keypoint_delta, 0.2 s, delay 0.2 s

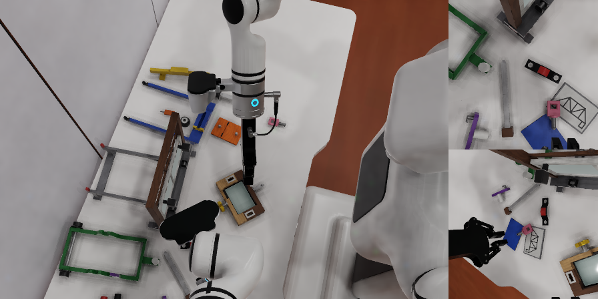R 46 810 268, 2 79 -62, -3 62 79, 14. L -7 883 86, -1 100 2, 89 0 45, 11. Camera 949, 0 93 37, 100 0 0

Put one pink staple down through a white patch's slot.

R500500500500503503500497496 L494499504512500482504500478
